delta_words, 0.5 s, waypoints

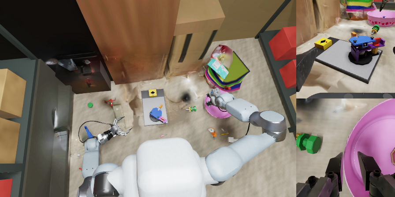R 455 1363 445, -6 97 24, 93 -3 36, 22. L -161 1289 278, 80 15 58, 59 0 -81, 101. Camera 1493, -1 94 34, 100 1 0

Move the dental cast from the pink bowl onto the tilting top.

R right 151 down 30 away 7 tipaway 1 cw 32 tipleft 2 close 1 L right 0 tipaway 0 open 1
